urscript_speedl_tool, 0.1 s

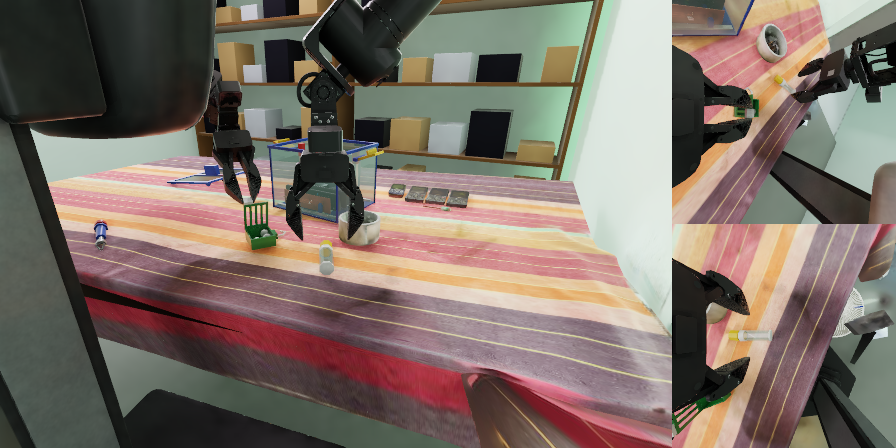R -20 269 584, 0 100 -3, -100 0 -5, 80. L -188 227 702, 33 67 -66, -90 1 -44, 18. Camera 321, 0 38 93, 100 0 0

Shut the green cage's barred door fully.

speedl(in_tool([0.000, 0.000, 0.000, 0.00, 0.00, 0.00]), a=5) # right
rq_move(35) # right
speedl(in_tool([0.010, 0.001, 0.017, -0.01, -0.36, 0.00]), a=5) # left
rq_move(218) # left
